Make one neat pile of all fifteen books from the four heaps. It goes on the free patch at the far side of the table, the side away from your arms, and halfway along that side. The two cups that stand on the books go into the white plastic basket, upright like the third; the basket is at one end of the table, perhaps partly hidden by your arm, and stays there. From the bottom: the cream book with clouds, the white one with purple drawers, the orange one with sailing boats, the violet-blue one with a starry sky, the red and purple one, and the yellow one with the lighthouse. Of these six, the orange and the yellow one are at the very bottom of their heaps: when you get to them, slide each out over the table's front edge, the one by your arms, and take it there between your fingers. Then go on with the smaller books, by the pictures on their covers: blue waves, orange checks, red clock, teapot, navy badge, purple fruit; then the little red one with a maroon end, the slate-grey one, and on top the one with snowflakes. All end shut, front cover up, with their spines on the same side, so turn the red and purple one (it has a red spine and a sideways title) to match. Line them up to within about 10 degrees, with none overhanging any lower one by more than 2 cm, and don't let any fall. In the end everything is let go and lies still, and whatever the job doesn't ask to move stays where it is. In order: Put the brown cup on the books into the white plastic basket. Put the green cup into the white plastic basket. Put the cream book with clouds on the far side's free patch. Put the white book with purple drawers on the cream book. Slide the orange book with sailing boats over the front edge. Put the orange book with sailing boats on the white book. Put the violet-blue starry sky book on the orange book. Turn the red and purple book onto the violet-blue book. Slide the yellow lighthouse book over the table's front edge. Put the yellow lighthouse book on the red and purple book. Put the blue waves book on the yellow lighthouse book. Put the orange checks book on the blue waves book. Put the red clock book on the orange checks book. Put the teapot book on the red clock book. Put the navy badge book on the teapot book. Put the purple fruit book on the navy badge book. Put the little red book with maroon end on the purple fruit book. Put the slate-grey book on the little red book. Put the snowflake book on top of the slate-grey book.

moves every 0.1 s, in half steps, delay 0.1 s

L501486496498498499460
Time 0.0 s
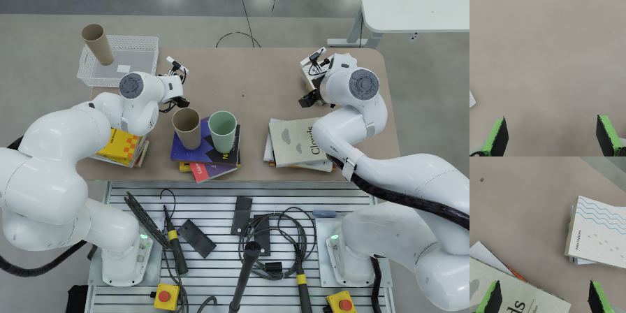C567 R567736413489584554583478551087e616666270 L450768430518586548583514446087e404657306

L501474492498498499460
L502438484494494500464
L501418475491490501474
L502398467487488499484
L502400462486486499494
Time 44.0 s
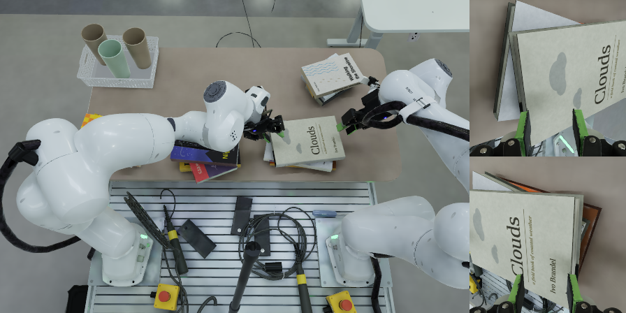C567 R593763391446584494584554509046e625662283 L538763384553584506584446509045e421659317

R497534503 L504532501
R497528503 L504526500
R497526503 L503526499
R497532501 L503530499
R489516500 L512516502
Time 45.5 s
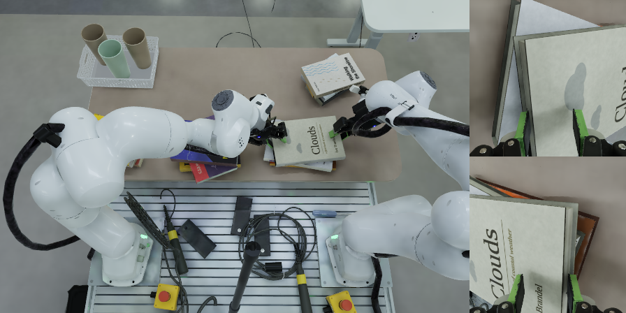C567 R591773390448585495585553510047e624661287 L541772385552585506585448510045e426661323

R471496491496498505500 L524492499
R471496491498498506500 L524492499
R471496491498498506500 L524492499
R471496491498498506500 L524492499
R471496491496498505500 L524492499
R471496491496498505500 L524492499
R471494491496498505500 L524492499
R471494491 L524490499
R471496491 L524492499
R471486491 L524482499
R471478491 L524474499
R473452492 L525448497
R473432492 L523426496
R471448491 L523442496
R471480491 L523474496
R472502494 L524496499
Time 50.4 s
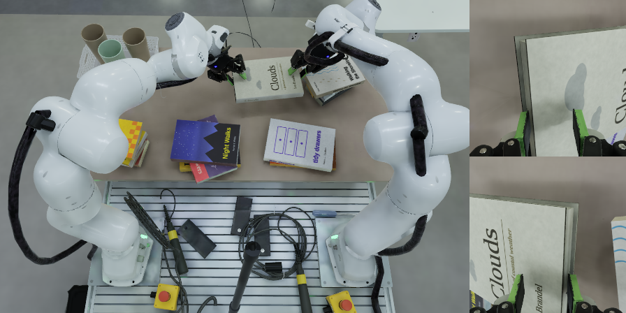C567 R555759447448585494585553509047e600665339 L506759442552585506585448511045e420665339

R445524547 L495522547
R445526547500498504500 L495524547
R445526547 L495524545
R445526547 L495524547
R445526547 L495526547
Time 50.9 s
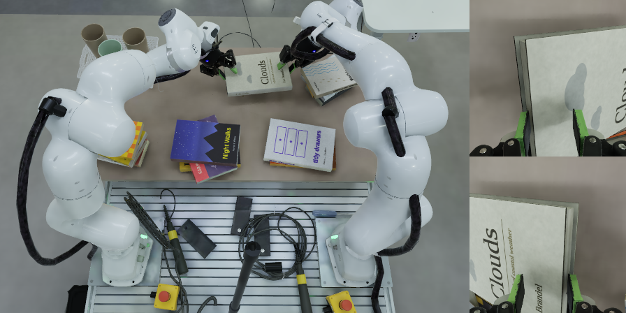C567 R547770462448585494584552510047e593674353 L498769456551585506585448511045e420671350

R445526547 L496524548
R447522544 L498522544
R456510524 L507508526
R462510515 L512508518
R464510514498498506500 L513508516
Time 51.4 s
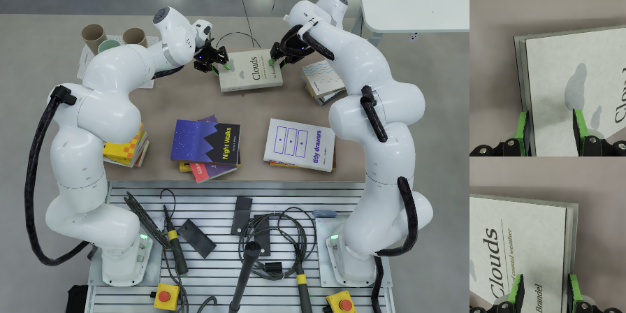C567 R541777471448585494585552511047e589684363 L492777465552585506585448511045e420676358

R461516517 L512514520
R464512514 L512512518
R471504504 L519504507
R472502500 L522500504
R473506498 L521504502
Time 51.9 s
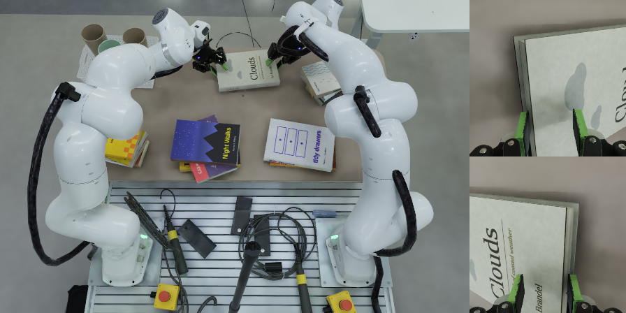C567 R539782474448585493584553511047e588688367 L490782468552585506585448511045e420680362

R472506500 L523504502
R473504498 L523502502
R473504498 L523502502
R473500498 L523498502
R473500498 L523498501
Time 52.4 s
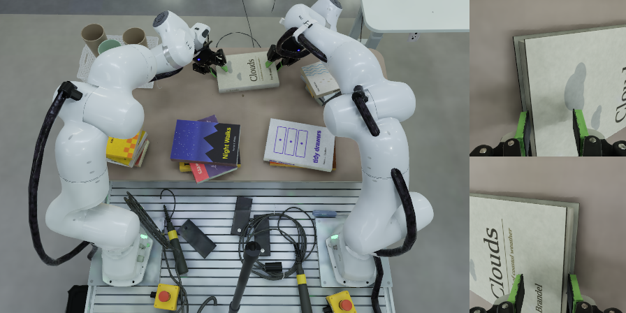C567 R539785475448585493584553511047e588690368 L490785469552585506585448511045e420681363

R473500498 L523498501
R473500498 L523498501
R473500498 L523498501
R474500496 L523498501
R474500496 L523498501
R474500496 L523498501
R474500496 L523498501
R474500496 L523498501
R474500496 L523498501
R474500496 L523498501
R474500496 L523498501
R474500496 L523498501
R487502499 L509500499
R501502503 L494502500
R513490505 L484490498
R523478507 L475476499
R524446494 L487442489
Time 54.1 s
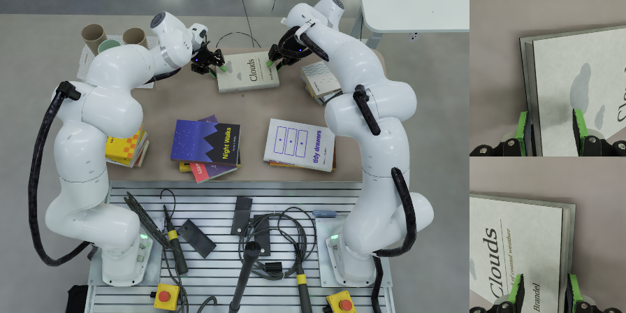C567 R541783476446584493583555511046e590688367 L487783469553584507584446511045e419679361

R518430481 L501426481
R520444459499502497500 L516444465499504502500
R528472444499504497500 L522472455
R534492436 L528490451499504502500
R531486437503504499500 L530484451501506503500
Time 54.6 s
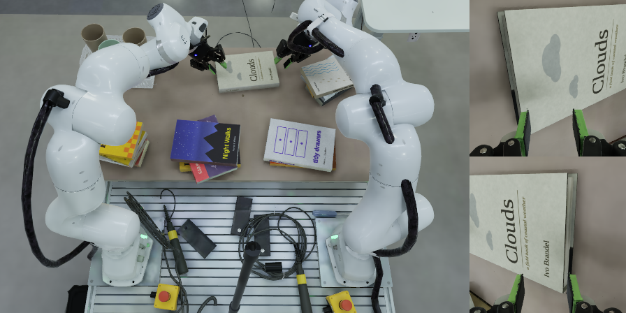C567 R548772466446584494583555509046e594678358 L491772461553585505585447508045e419673354

R531482437 L528480451499506502500
R531486437500504500500 L525484452499504502500
R530488439 L525486452499506502500
R531488441 L528484451
R530486439501502498500 L528484451501504503500
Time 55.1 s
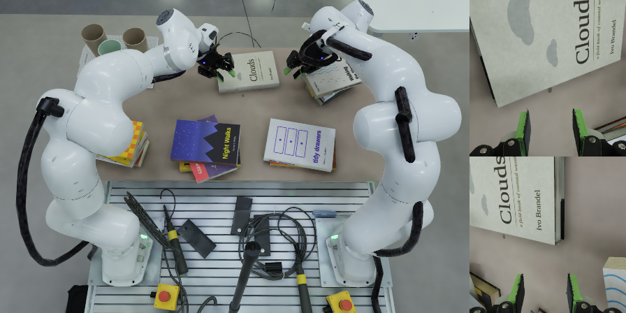C567 R555768452445583495583555507046e599668345 L498768450551586502586448504045e419669347

R530484439501504498500 L526484450501506503500
R531486437 L525484452499506502500
R531486437501504498500 L527484453499504502500
R532488440 L528486451501504503500
R531488437501504498500 L528488449501506503500
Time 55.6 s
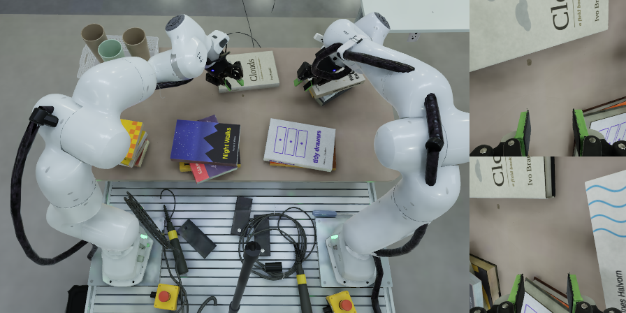C567 R563763435445584497584555505046e606661328 L507764436550587499587450499045e420665340

R530490439 L528490451499506502500
R530490439501504498500 L524490454499504502500
R532492440 L528490451501504503500
R533492438500504500500 L528490449501506503500
R533494438 L528492451501506503500
